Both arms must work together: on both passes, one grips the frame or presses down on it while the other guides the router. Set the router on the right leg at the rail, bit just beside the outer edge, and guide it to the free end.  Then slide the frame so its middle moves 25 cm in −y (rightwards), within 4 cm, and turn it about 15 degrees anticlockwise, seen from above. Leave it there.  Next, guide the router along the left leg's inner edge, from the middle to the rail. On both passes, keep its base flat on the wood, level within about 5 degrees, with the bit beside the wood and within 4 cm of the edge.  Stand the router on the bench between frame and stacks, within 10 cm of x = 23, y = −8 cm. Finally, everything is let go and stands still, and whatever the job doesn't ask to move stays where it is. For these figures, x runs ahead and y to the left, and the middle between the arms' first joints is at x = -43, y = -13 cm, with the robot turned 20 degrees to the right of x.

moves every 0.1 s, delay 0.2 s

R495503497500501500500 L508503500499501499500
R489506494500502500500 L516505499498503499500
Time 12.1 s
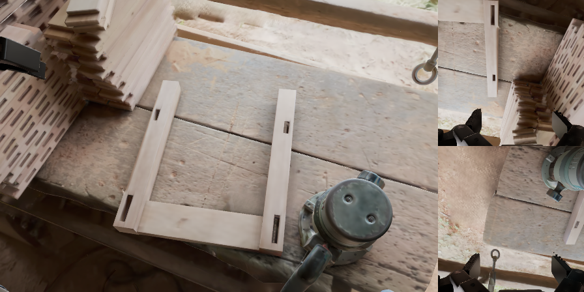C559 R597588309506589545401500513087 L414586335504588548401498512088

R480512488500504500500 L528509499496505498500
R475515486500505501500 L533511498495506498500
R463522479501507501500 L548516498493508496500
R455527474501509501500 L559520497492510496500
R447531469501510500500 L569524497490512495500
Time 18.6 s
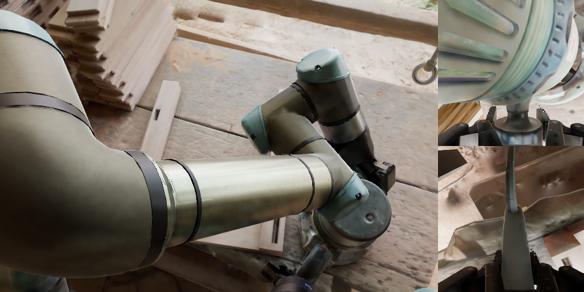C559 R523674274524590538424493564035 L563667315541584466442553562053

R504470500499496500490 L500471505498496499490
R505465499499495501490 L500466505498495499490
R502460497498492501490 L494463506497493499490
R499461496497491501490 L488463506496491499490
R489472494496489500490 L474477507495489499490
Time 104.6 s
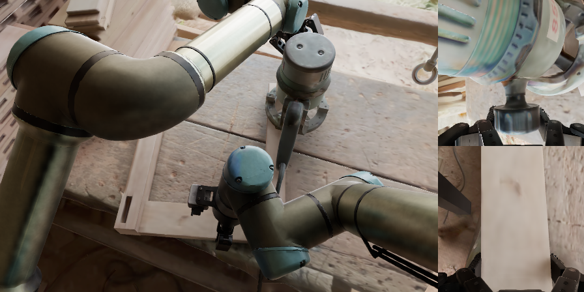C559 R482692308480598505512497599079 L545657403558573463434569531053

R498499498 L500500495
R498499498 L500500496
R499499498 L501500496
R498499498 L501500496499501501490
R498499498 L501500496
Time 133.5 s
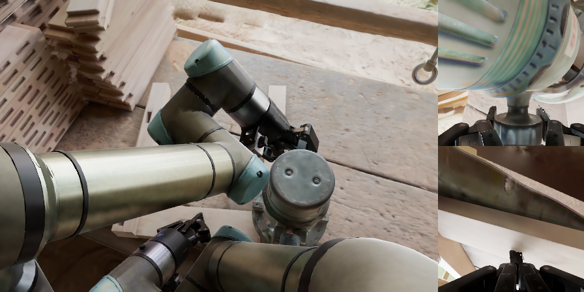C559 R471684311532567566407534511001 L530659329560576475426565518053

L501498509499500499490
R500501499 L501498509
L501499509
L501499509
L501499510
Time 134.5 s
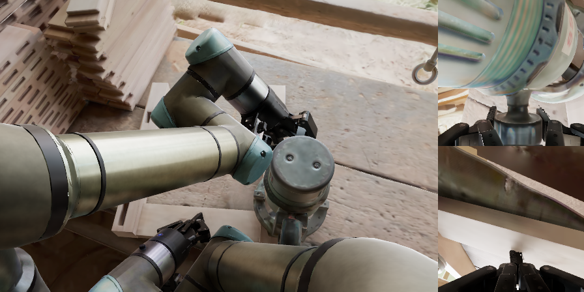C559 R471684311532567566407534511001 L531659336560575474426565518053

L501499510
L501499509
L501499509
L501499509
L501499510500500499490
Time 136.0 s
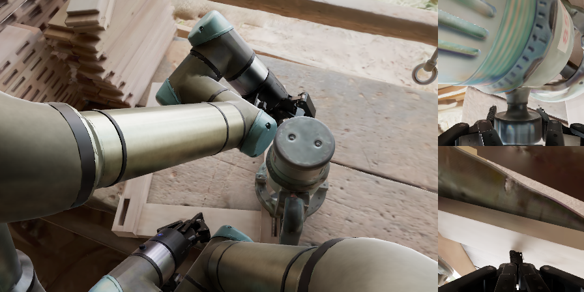C559 R471684311532567566407534511001 L532659348561575473427566518053

L500499510
L500499510
L500498510
L501499510
L501499510
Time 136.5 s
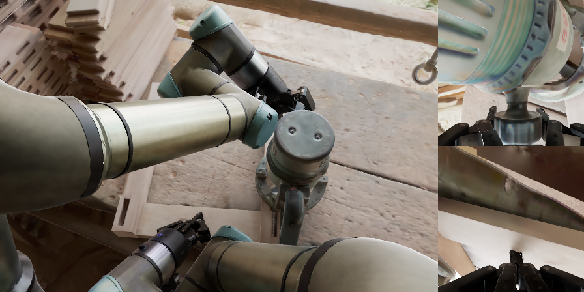C559 R471684311532567566407534511001 L532659351561575473427566518053

L501499510
L500498510
L500499509
L501499509
L501499506
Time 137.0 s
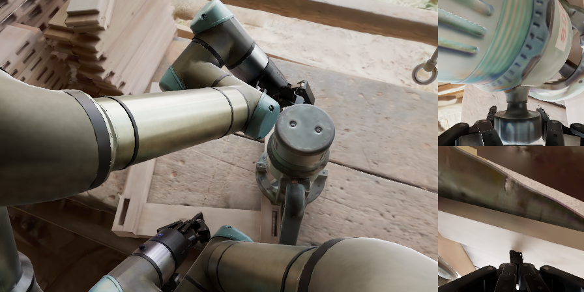C559 R471684311532567566407534511001 L533658355561575473427566518053

L500499507
L500499507
L500499507501500499490
L500499506
L500499506
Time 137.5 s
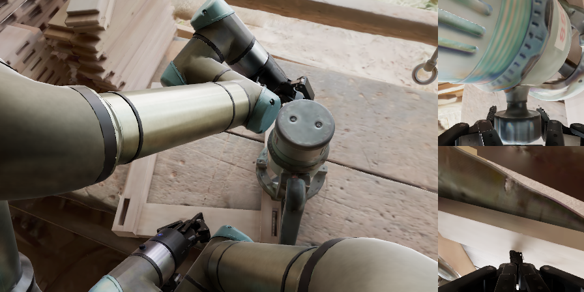C559 R471684311532567566407534511001 L533658358561575473427566518053

L500499506
L500499506
L500499505
L500499505
L500499505
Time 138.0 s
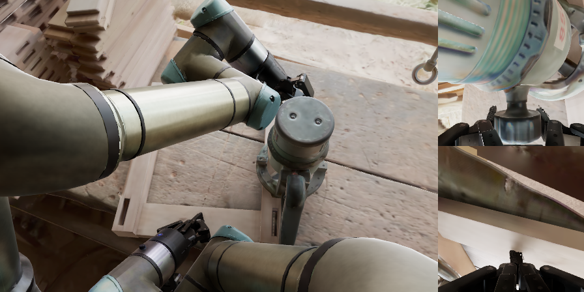C559 R471684311532567566407534511001 L533658359561574474427566518053

L500499505
L500499505
L500499504
L500499504
L500499504
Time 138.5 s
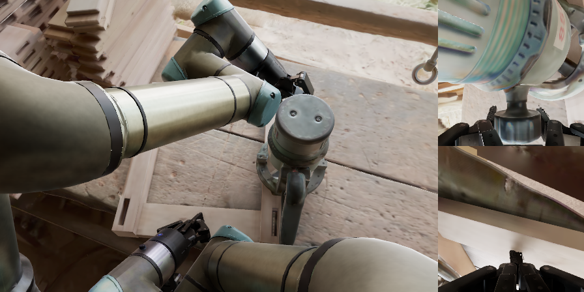C559 R471684311532567566407534511001 L533658361561574474427566518053

L500499504
L500499505
L500499504
L500499505
L500499503
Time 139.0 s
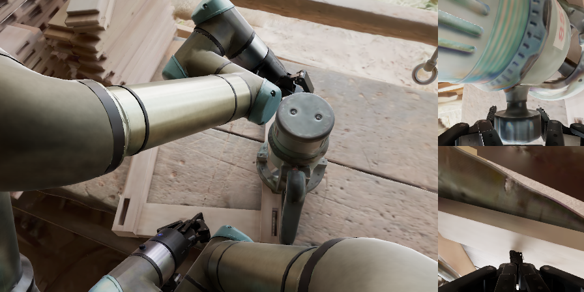C559 R471684311532567566407534511001 L533658362561574474427566518053

L500499503
L500499502
L500499502
L500499502
L499499502
L499499502
L500499501
L500499501
hold
R501500498500502503499
R502499498500503505499
R504495496500506512514
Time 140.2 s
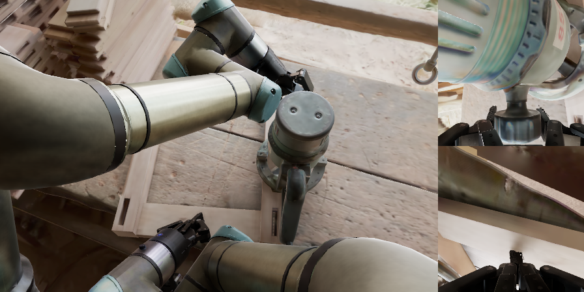C559 R471684311532567566407534511001 L533658363561574474427566518053

R506492495499508516505
R507488493499513523511
R508487493499515526500
R509485492500516529513
R510484492500515529507
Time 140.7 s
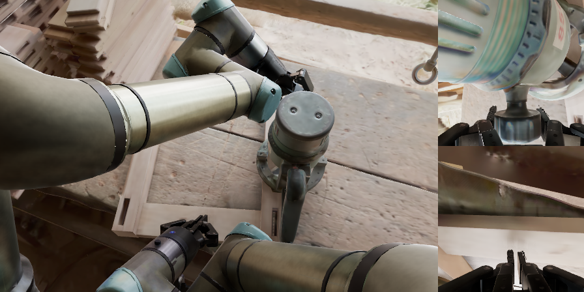C559 R473681308522576561404507526013 L533658363561574474427566518053

R509485492499517528514
R508487494497518527509
R507492495495520525517
R507495496493521524510
R505500498489523521519
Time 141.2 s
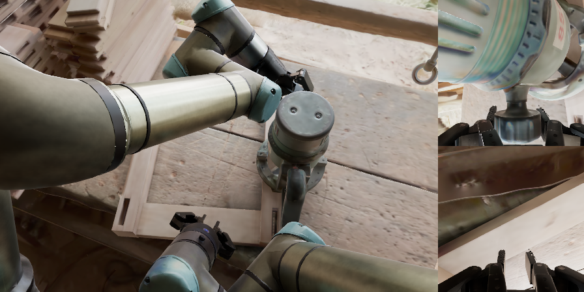C559 R477675305502584555420469552028 L533658363561574474427566518053

R504503500486523518510
R503506501485524516519
R503506502485524516511
R502507502484524516520
R502507502483523516511
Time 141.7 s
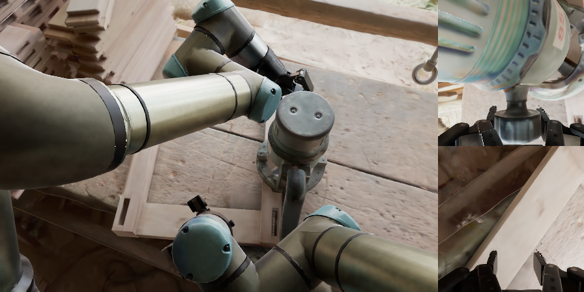C559 R480677304494593537457465583057 L533658363561574474427566518053

R502507502483524515519
R502507502484524515510
R501505502486521513516
R502506501488518512507
R502504501492512508509
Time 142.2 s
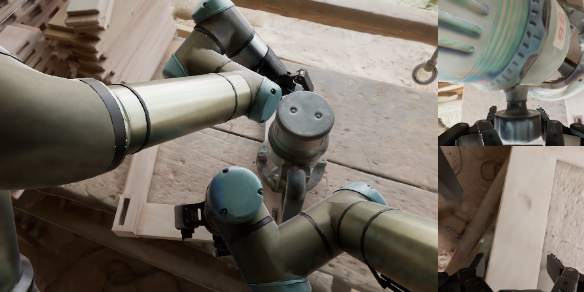C559 R480681305480597516498483599078 L533658363561574474427566518053

R501503501494508505500
R500501500498503502500
hold
hold
hold
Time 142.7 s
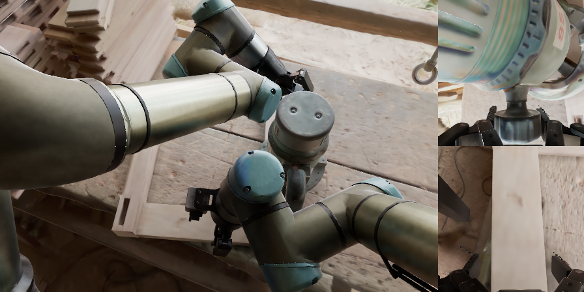C559 R481682305474596511511492599087 L533658363561574474427566518053

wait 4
R500502503
R499504506
R498509506
R497512504
R496515502
R496516501
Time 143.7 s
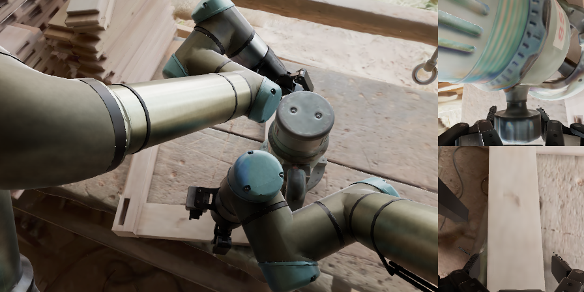C559 R480684307474596511511492599087 L533658363561574474427566518053

R496515501
R496514501
R497510501
R498507501
R499503501
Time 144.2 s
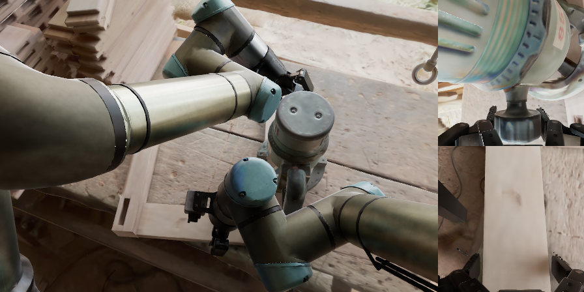C559 R479691308474596511511492599087 L533658363561574474427566518053

hold
hold
hold
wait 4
R500500500500500500460
R500500500500500500460
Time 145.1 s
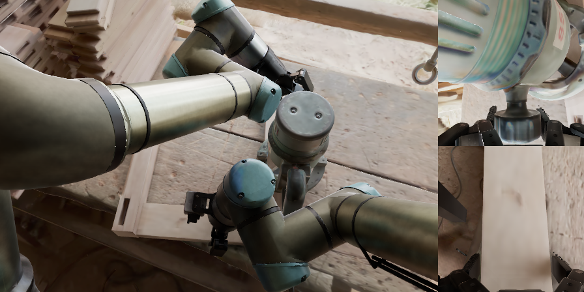C559 R478692308474596511511492599087 L533658363561574474427566518053

R500500500500500500460
R500500500500500500460
R500500500500500500460
R500500500500500500460
hold
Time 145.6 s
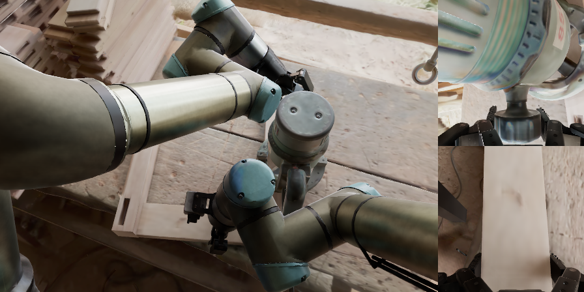C559 R478692308474596511511492599080 L533658363561574474427566518053

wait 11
L500499502
L500499503
L500499506500500499490
L500499508
L500499509499500498490
L500499509
L500499510
L500499510
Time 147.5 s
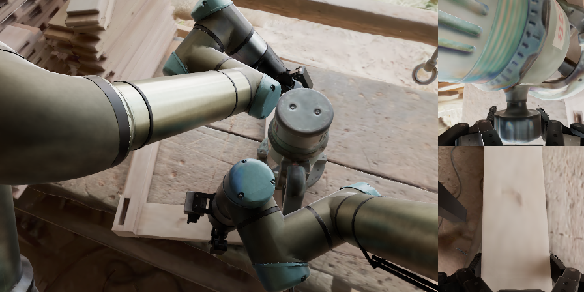C559 R478692308474596511511492599080 L533659365563573473429568517053

L500499510500500499490
L500499510
L500499511500500498490
L500499511
L499499510499500498490
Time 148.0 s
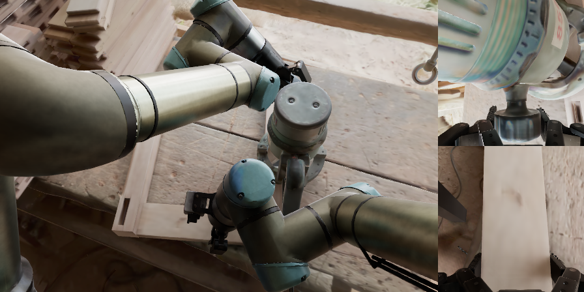C559 R478692308474596511511492599080 L533659369563572472429569517053

L500499510
L500499510
L500499510500500499490
L500499510
L500499510
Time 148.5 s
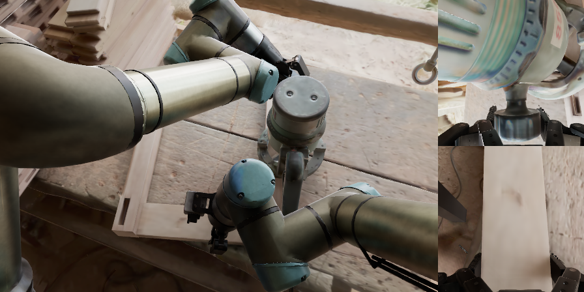C559 R478692308474596511511492599080 L533659373565571472430570516053

L501498510
L501498510
L501498510
L500499510
L500499509
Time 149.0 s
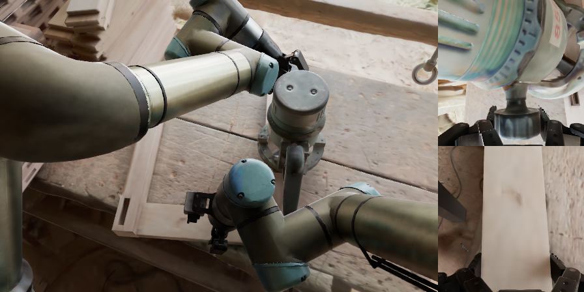C559 R478692308474596511511492599080 L534659377565571471431570516053

L500499510
L501498510
L501498510
L501498510
L500499510
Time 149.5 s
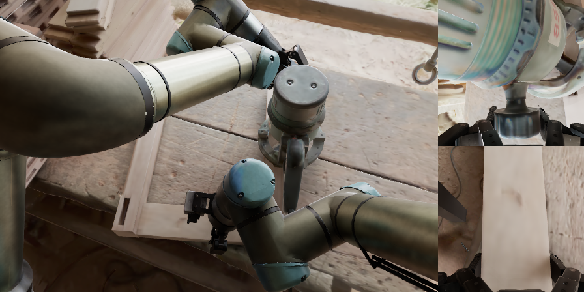C559 R478692308474596511511492599080 L534659381565571471431570516053

L500499510
L500498510
L500498510
L500498510501500499490
L501499509
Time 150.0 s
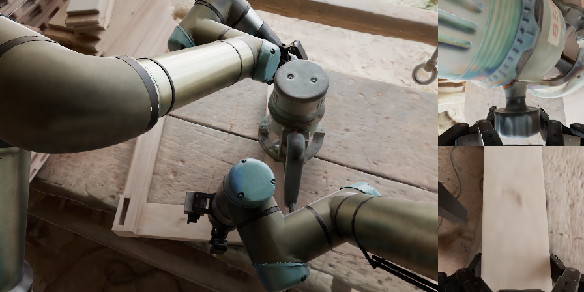C559 R478692308474596511511492599080 L534659385565571471431570516053

L501498510
L501498511
L500498510
L500499507
L500499506
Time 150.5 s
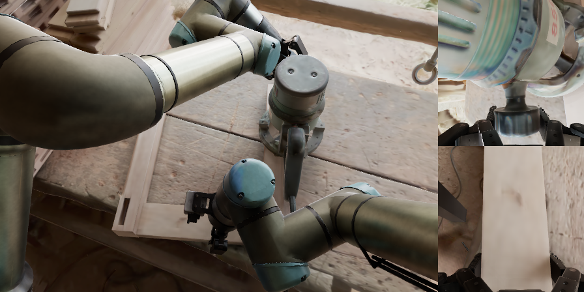C559 R478692308474596511511492599080 L535659389565570472431571517053

L500498507
L499498507
L500498506
L500499506
L500499507
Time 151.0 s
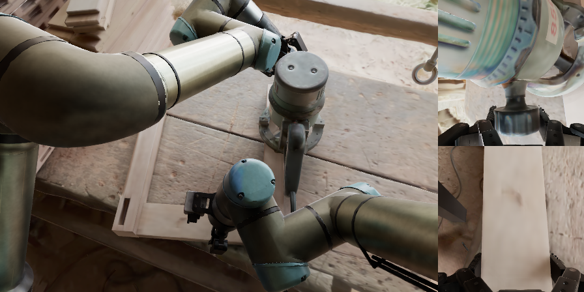C559 R478692308474596511511492599080 L535658391565570472431571517053

L499498506
L500498505
L500498505
L500499505
L499498505
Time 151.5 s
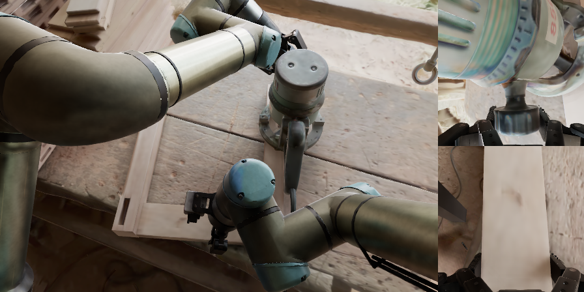C559 R478692308474596511511492599080 L535658393565570472431571517053

L499498504
L500498504
L500499504
L500499505
L500499505
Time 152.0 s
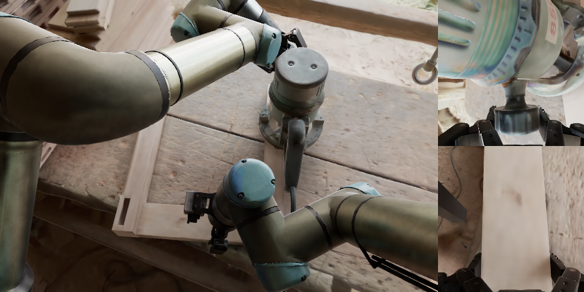C559 R478692308474596511511492599080 L535658394565570472431571517053

L500498505
L499498504
L499498504
L499499503
L500499503
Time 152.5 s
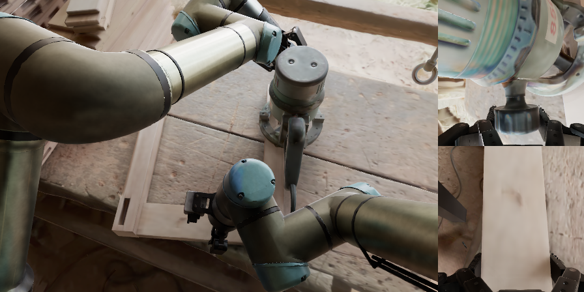C559 R478692308474596511511492599080 L535658395565570472431571517053

L500499502
L500499502
L499498502
L499498502
L499498502
L499499502
L499499502
L500498503
L500498503500500499490
L500497505
L499497505
L500497507501500499490
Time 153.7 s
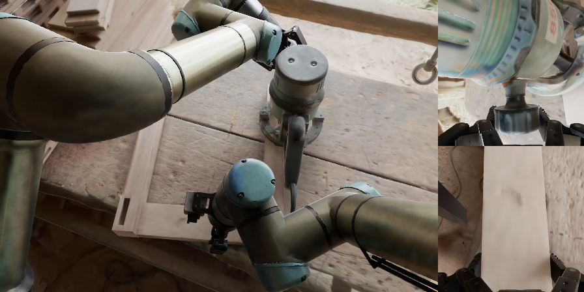C559 R478692308474596511511492599080 L535658396566570471432571516053

L500498508
L500498509
L500498509
L500498508
L500498509500500499490
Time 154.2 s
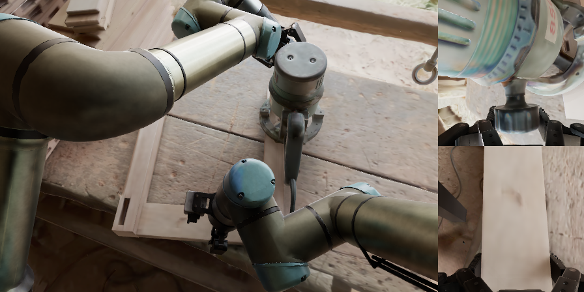C559 R478692308474596511511492599080 L535658399566570472432571517053

L499498509
L500498509
L500498508
L500498508501500499490
L500498508
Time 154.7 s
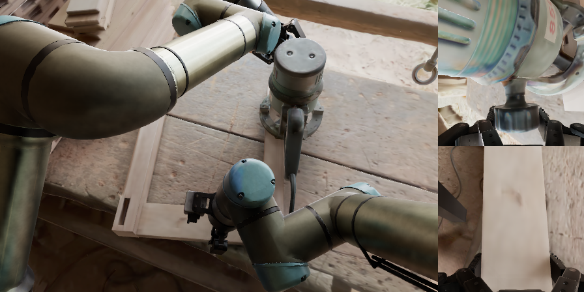C559 R478692308474596511511492599080 L536658402566569471433572517053

L500498509
L500498509
L499498509500500499490
L500498509
L500498509
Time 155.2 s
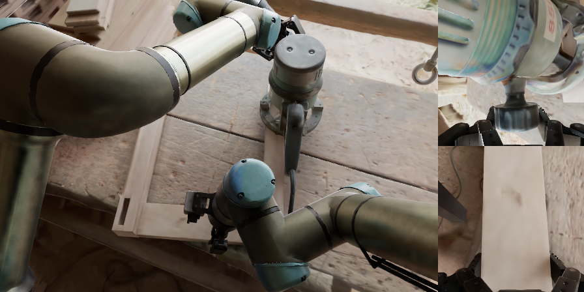C559 R478692308474596511511492599080 L536658405567569471433572517053

L500498508
L500498508
L500498509
L500498509
L500498509
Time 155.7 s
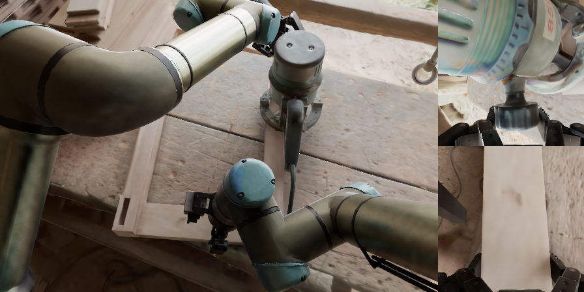C559 R478692308474596511511492599080 L536658408567568471433573517053

L500498508
L500498508
L500498508
L500498509
L500498509
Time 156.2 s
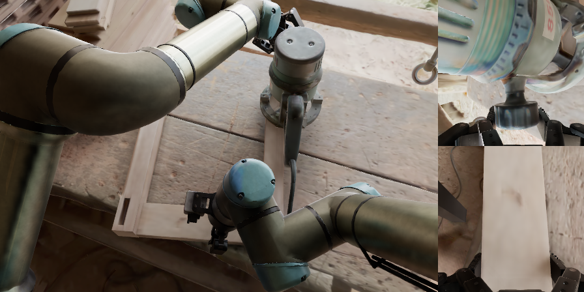C559 R478692308474596511511492599080 L536658412567568471433573517053

L500498509
L500498508
L500498508500500499490
L500498508
L500498509
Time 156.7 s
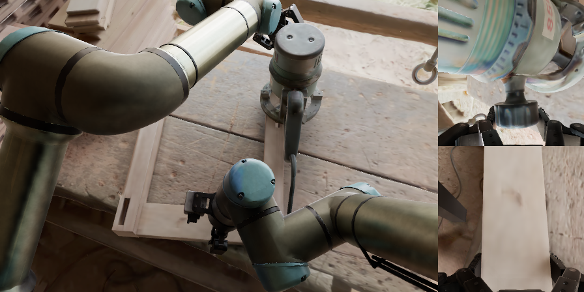C559 R478692308474596511511492599080 L536658415567568471433573517052

L500498509
L500498509
L500498508
L500498508
L500498508
